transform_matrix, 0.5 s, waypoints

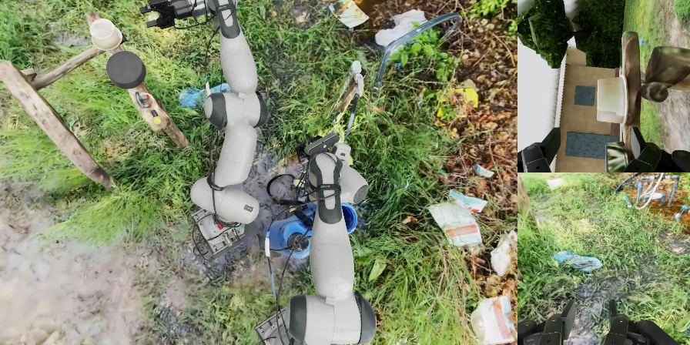R 375 329 555, 3 85 -53, 100 -3 0, 40. L 90 984 735, -98 20 1, 0 9 -100, 78. Camera -28 3 1780, 15 24 -96, 85 -53 0
right matrix: 0.020 0.999 0.027 0.375 0.531 -0.033 0.847 0.329 0.847 -0.003 -0.531 0.555; gripper: 0.040
left matrix: 0.203 0.004 -0.979 0.090 0.976 0.085 0.203 0.984 0.084 -0.996 0.014 0.735; gripper: 0.078

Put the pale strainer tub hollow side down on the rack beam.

done
